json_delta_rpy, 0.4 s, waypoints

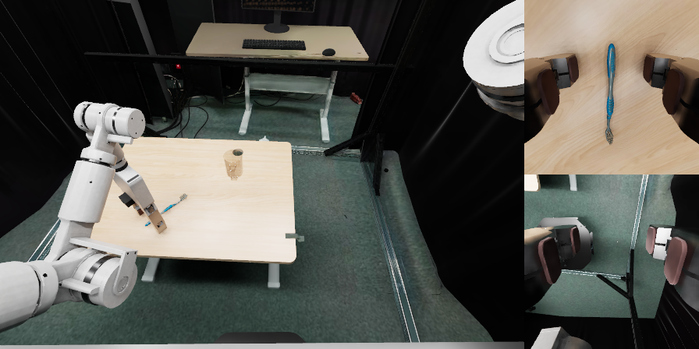R 253 -505 456, 0 2 -100, -3 -100 -2, 101. L 546 390 13, 1 1 -100, 66 75 1, 102. Base. Camera 63 -2 795, 67 -1 -74, -1 -100 1

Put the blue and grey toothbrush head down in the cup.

{"right": {"position": {"x": 0.1, "y": -0.1, "z": -0.3}}, "left": {"position": {"x": -0.5, "y": -1.9, "z": -1.3}, "rotation": {"roll": -0.3, "pitch": 0.1, "yaw": -0.1}, "grip": 0.57}}
